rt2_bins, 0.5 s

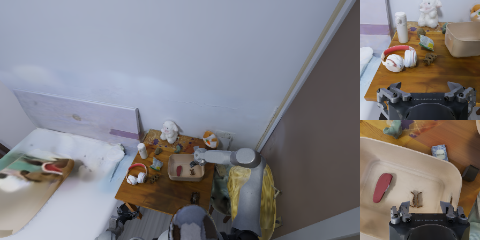R 570 -127 122, 25 3 -97, 16 -99 1, 67. L 297 341 182, 77 -22 -60, -27 -96 0, 102. Camera -63 31 1343, 69 -4 -72, -8 -100 -2

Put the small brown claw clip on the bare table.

0 122 136 103 126 137 128 89 128 128 128 128 128 128 0
